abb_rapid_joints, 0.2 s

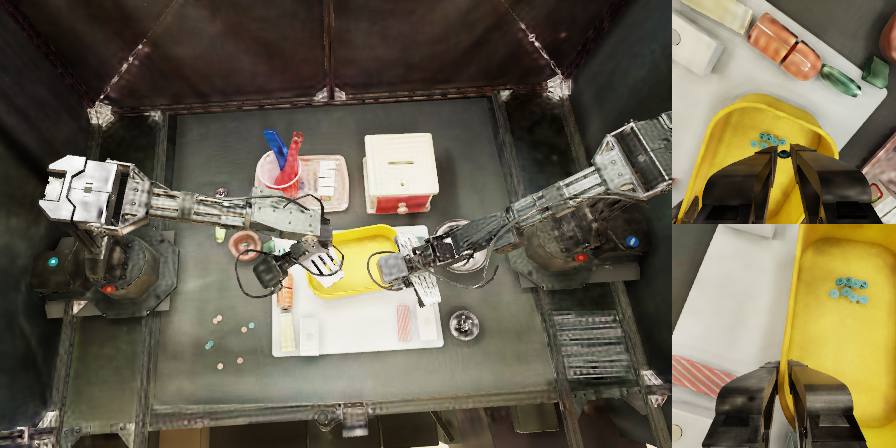R joints 10 -1 46 7 10 -11, -76 -91 51, -12 54 -83, 97 26 2, 5. L joints -5 15 6 0 70 143, -27 56 91, 1 3 -100, 85 53 2, 9. Camera -289 27 976, 36 -2 -93, -6 -100 -1
T_ROB_R: MoveAbsJ [10.0,-1.3,46.3,6.6,10.4,-10.8], vmax, fine, tool0;
T_ROB_R: g_MoveTo 5.2;
T_ROB_L: MoveAbsJ [-4.7,14.9,5.9,0.0,70.4,143.3], vmax, fine, tool0;
T_ROB_L: g_MoveTo 9.2;

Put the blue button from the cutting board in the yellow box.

T_ROB_R: g_MoveTo 0.0;
T_ROB_L: MoveAbsJ [-2.5,18.1,4.1,0.2,68.4,146.6], vmax, fine, tool0;
T_ROB_L: g_MoveTo 0.0;
